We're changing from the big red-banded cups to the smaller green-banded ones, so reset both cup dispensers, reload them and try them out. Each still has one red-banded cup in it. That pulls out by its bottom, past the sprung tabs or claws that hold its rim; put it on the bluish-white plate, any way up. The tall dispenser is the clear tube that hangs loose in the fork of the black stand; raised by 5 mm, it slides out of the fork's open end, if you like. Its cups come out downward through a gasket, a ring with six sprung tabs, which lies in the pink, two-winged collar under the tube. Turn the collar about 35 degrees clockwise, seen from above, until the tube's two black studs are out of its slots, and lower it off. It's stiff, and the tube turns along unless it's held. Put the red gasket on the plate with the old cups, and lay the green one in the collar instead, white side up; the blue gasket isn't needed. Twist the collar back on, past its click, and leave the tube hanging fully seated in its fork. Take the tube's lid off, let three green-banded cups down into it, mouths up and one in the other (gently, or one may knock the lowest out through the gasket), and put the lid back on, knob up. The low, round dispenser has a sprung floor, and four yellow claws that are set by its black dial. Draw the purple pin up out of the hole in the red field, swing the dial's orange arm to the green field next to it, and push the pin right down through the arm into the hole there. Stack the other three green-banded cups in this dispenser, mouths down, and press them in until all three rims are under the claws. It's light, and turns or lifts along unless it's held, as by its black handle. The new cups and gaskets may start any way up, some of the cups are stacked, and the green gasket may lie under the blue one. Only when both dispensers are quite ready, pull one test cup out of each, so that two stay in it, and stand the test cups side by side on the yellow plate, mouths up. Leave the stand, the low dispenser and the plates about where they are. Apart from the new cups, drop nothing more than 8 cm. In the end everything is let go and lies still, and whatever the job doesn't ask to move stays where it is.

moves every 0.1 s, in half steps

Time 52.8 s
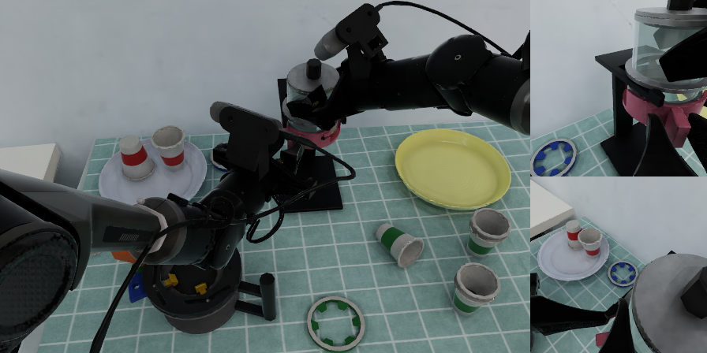C547 R510595382433552553562500578070 L506607371550518585586500449025

L507504502
L506502500
L506502500
L506504498
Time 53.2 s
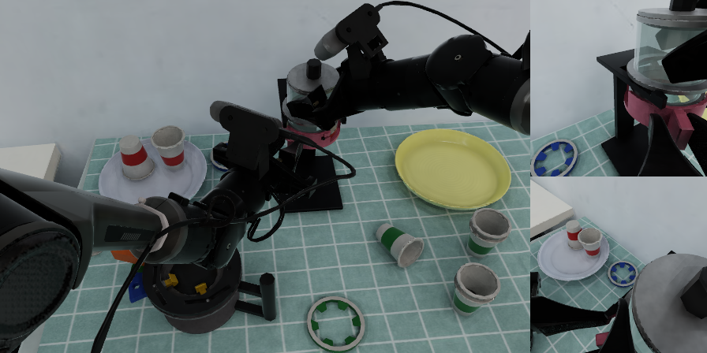C547 R510595382433552553562500578070 L506607372550517585586500449023

L506504498500502500477
L506504498500502500477
L500502500500500500491
L500502500500500500491
L500502500500500500491
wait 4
L495502504500512500491
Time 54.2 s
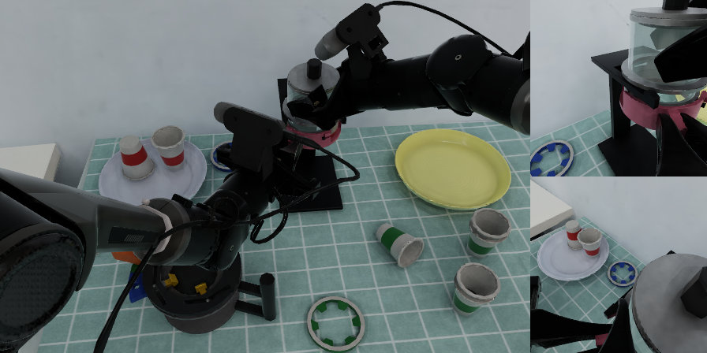C547 R510595382433552553562500578070 L507607371551517585586500449010

L491502505500526500491
L488502508498536501491
L486502509499538502491
L488502508499538502491
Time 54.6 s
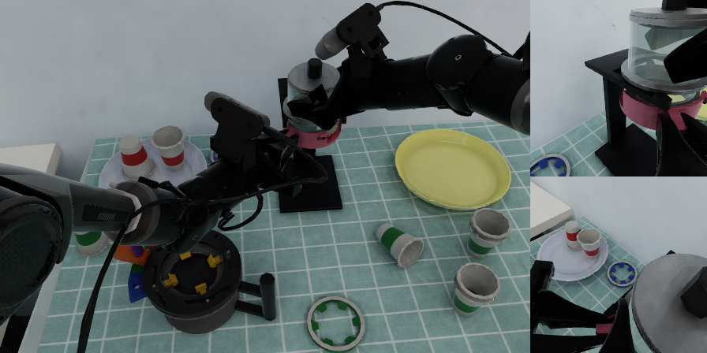C547 R510595382433552553563500578070 L506607373566517573574501433010

L488502508499538502491
L488502508498540501491
L488502510499540502491
L488502510499538502491
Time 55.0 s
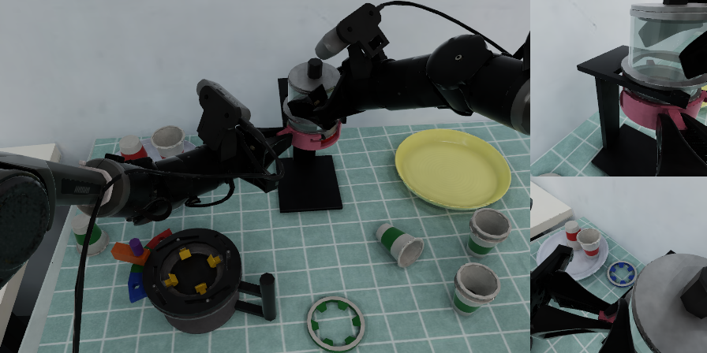C547 R510595382433552553563500578070 L504608375580518557558501418010

L490498509501538502491
L490490509500538500491
L490488509500538500491
L494488506499526498491
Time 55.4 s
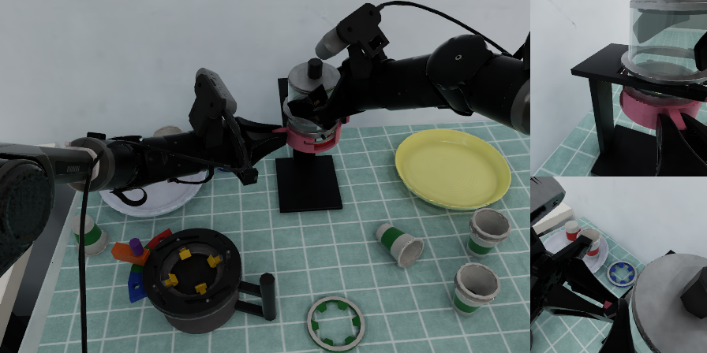C547 R510595382433552553563500578070 L503609377590519539539501408010

L496488501499514498491
L498488499
L499488498
L498486499
